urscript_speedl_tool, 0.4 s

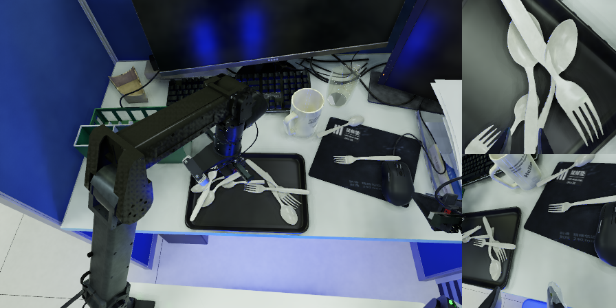R 295 520 190, -40 59 70, 87 48 10, 30. L -74 651 321, -18 97 -15, -59 1 81, 19. Camera 723, -8 87 49, 100 9 0

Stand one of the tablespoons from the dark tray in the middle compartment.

speedl(in_tool([0.000, 0.000, 0.000, 0.00, 0.00, 0.00]), a=5) # right
rq_move(168) # right
speedl(in_tool([0.000, 0.001, 0.000, 0.00, 0.00, 0.00]), a=5) # left
rq_move(198) # left
